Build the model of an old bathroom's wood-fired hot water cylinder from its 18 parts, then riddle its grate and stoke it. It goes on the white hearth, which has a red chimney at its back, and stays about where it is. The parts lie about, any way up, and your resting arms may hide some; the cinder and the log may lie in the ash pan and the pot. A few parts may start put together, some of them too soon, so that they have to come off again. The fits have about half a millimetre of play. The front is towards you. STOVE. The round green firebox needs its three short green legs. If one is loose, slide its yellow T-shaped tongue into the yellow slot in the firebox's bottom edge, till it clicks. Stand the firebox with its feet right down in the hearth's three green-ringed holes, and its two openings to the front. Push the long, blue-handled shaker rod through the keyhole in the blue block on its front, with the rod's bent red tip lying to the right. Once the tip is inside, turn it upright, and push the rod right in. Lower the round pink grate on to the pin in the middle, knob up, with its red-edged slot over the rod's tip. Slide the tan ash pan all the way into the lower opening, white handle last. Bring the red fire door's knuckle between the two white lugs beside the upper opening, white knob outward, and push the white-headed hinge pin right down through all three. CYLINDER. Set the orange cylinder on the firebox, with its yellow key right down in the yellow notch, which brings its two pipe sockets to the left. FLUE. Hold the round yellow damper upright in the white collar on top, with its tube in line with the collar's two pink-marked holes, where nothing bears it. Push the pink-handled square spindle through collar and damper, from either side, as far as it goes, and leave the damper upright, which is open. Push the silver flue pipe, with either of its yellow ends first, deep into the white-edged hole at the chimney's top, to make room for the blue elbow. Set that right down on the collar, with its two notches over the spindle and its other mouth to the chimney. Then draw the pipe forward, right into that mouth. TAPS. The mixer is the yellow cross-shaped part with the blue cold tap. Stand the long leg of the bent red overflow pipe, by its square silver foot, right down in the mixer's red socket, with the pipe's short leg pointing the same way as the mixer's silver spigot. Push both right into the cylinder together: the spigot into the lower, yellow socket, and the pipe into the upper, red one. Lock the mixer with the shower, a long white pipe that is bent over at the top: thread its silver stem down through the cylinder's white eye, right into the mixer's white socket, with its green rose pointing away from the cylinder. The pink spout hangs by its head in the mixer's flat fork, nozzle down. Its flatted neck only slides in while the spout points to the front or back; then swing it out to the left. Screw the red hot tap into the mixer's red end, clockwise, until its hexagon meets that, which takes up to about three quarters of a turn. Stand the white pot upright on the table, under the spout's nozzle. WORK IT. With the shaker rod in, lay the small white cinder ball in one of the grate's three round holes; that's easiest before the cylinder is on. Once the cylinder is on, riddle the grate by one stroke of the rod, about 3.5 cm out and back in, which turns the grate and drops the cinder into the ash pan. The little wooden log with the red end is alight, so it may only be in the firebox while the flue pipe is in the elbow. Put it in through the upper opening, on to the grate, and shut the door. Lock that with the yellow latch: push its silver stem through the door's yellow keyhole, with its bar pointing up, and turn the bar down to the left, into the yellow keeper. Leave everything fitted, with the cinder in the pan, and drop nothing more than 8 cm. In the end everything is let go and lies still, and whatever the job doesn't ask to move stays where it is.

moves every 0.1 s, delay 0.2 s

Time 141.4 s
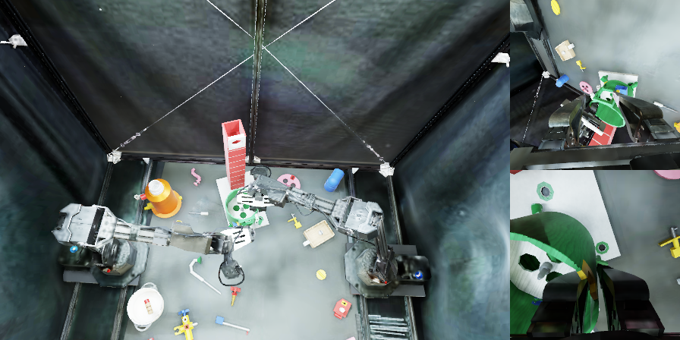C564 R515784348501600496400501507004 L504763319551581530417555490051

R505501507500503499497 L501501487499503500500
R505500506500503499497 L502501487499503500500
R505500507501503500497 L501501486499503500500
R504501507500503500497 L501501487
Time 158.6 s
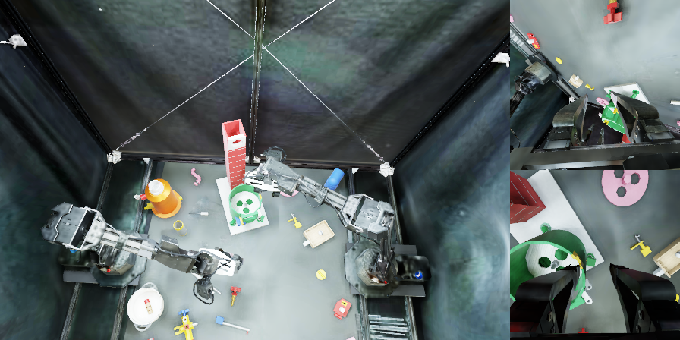C564 R524765359506600505403504525034 L497772301558579518422549539044

R533512537508513500500 L491510483505513502500
R525506529506510500500 L494507488504509501500
R525509528505510501500 L494506488504509501500
R526514528506510501500 L492508487504510502500
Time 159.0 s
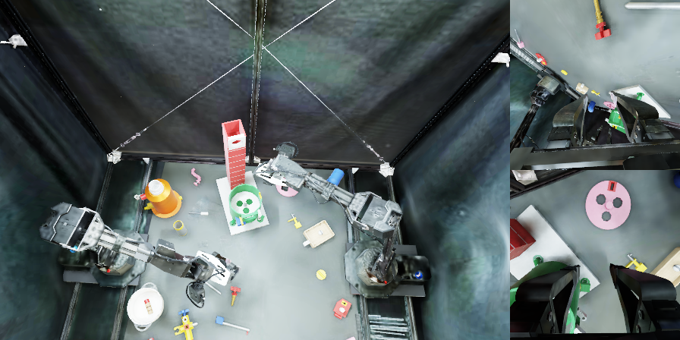C564 R533769368508599511407504536034 L494774296560579514428545553044

R530518533507511500500 L491510485505512502500
R524509528506509500500 L492508489504509502500
R522509525505508500500 L491510486505511502500
R522515523504509500500 L489513482506515502500
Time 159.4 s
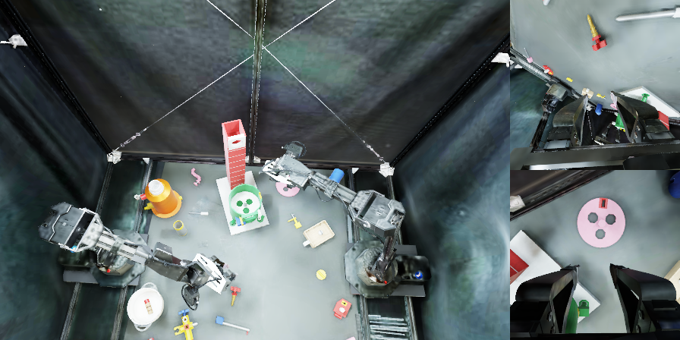C564 R539776374510598516410502544034 L492777291560579511435541564044

R524520525505509499500 L487516476508519503500
R526524526504510498500 L486519475508520504500
R519514520503507499500 L486519475509520504500
R512503514502505501500 L486519477508520504500
